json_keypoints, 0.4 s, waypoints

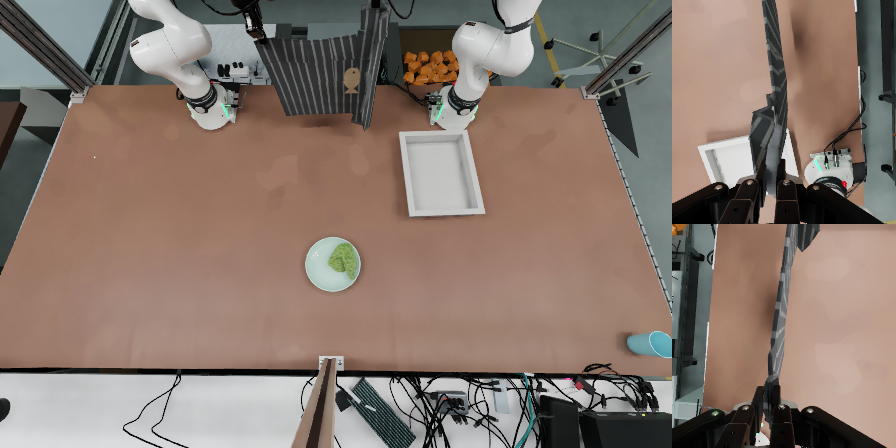R 92 -192 453, -7 13 -99, 99 10 -6, 12. L 107 118 566, 1 12 -99, -99 17 1, 12. Camera 859 32 1055, -33 -1 -95, -1 100 -1
{"right": {"points": [100.5, -208.2, 572.1, 76.3, -193.8, 454.4, 107.9, -190.7, 452.5]}, "left": {"points": [105.9, 103.8, 684.9, 91.0, 120.4, 566.0, 122.3, 115.1, 565.5]}}

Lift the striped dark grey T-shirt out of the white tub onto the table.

{"right": {"points": [82.9, -211.7, 592.8, 71.9, -208.0, 473.0, 92.1, -207.4, 472.8]}, "left": {"points": [79.2, 101.2, 670.8, 68.8, 113.8, 551.5, 89.0, 113.2, 551.4]}}
